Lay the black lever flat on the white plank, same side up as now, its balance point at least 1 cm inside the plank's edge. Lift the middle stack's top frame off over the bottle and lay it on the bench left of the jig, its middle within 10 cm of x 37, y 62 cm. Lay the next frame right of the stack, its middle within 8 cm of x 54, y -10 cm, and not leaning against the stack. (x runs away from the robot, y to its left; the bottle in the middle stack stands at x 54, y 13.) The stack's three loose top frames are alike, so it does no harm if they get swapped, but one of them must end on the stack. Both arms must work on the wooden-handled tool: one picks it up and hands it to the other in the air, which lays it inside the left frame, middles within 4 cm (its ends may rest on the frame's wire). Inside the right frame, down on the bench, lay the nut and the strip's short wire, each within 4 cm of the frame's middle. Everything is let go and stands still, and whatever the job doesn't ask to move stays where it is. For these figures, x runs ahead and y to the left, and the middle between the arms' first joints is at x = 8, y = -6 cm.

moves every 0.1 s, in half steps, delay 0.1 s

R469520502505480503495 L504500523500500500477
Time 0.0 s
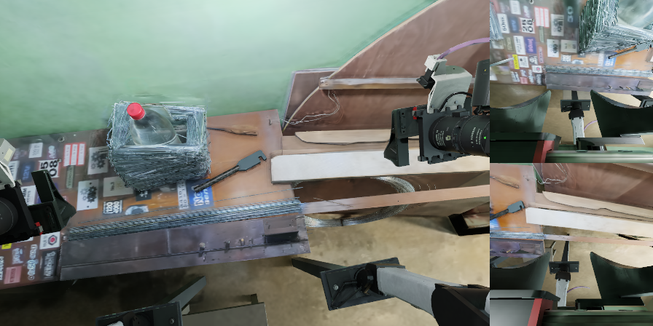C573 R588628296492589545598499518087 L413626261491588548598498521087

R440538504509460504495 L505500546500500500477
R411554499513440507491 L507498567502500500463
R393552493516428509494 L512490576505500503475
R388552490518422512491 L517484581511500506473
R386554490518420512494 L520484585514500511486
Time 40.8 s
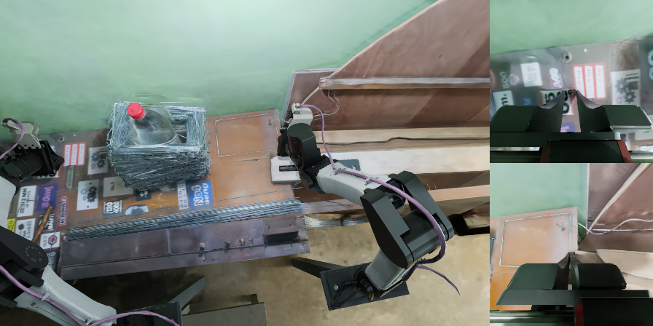C573 R533700333476557578597522514001 L355701313497573568600500504026

R493498496
R493500496
R495500497
hold
hold
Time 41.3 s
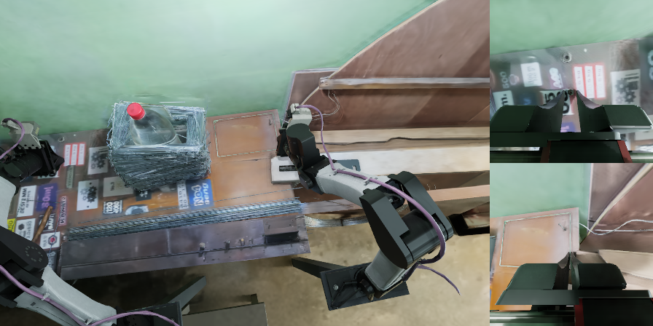C573 R532700333475557579596522515001 L355701313497573568600500504026

hold
hold
R500500498500500500514 L500502500500500500474
R500500500500500500509 L500502500500500500474
R500494500500500500506 L498504500500498500489
R502488500 L498504498500498500489
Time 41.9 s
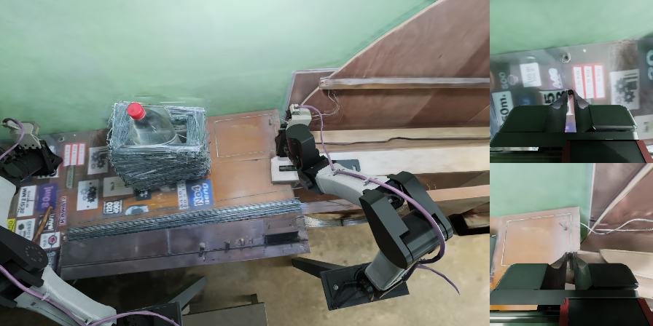C573 R532700332475556579596522516011 L356701313498573568600500503011

R502466500 L498504498500498500489
R502444502 L498504498
R508412500 L502472490
R515380505507502504500 L505442485
R525360499513496505500 L513408476498500502490
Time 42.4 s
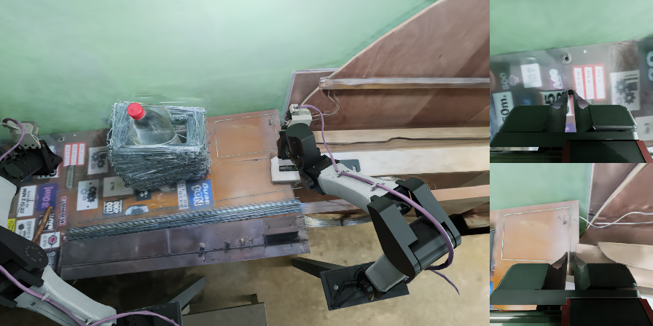C573 R534696327476563574597519515010 L356701312499574567600498503011

R531350496517492505500 L516374473
R547382477514470501505 L540362453506514511490
R558420454509448494505 L567356432509526518490
R565464429503432484500 L593370410509536518490
R562484414500420480500 L609386403507542518490
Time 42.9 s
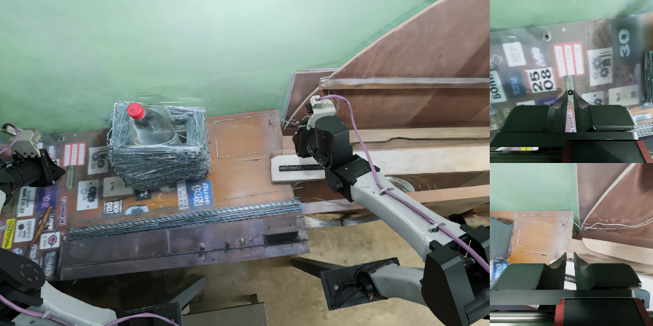C573 R546679321468562572594515530015 L370690296507580559600494497011

R556484411503414482500 L619402403505544515490
R554476415507410485500 L625410406507548516490
R553474417511408488500 L632416418509550516490
R551474418513408488500 L639420426509550516490
R549470426518406489500 L651430446511544514490
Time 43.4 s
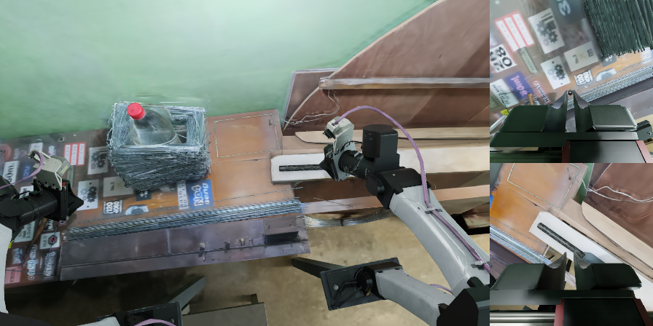C573 R562682302451574545576511564015 L395681275520584550596493473011

R549462440526406493500 L659438460512538513490
R545466460534408494505 L667448480512528513490
R543482470534410494505 L669458493510516510490
R535516476531434498500 L667466511511506508490
R534542480530458502500 L663472522509500506490
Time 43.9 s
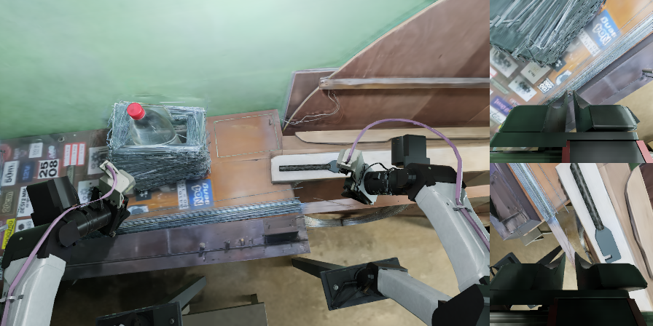C573 R575685283441580513532508594019 L437675269530584545583501444011

R523562476522476504500 L660474528507494505490
R512574470513486507500 L659476533507492504490
R502544482509492508500 L657476543507490504490
R496516487504496509500 L660462556514490503490
R494494501504498509500 L661456573516494501490
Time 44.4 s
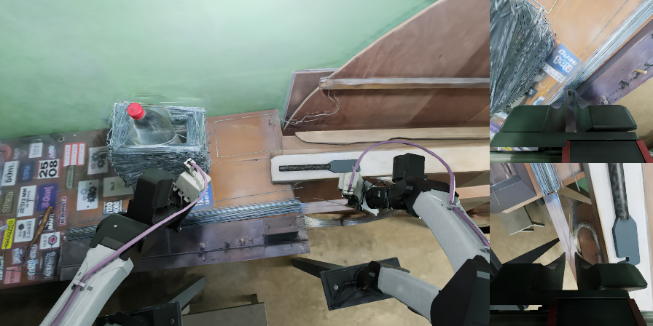C573 R579697278441580512522501598019 L474678273529587539577503436011

R493490505504500509500 L663458583518496500490
R491490504504502509500 L642468608523492498490
R491490504502502509500 L624474625527490497490
R493492503502502509500 L585482645529486498490
R496494501501502506500 L556486658533484498490
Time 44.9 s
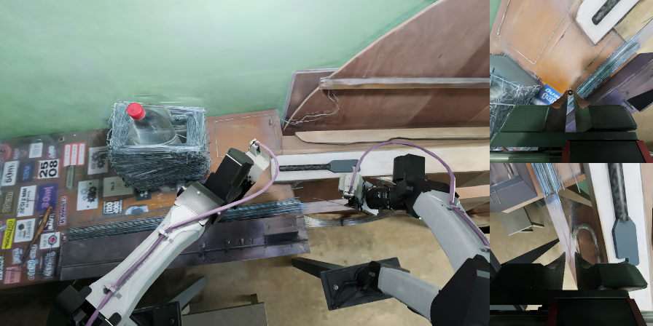C573 R579697279439578514522500598019 L503683291528585544576509436011

R498494502 L531488665533482498490
L516488668533484498490
L499492659531486500490
L490496643529488500490
L488502614522492500490
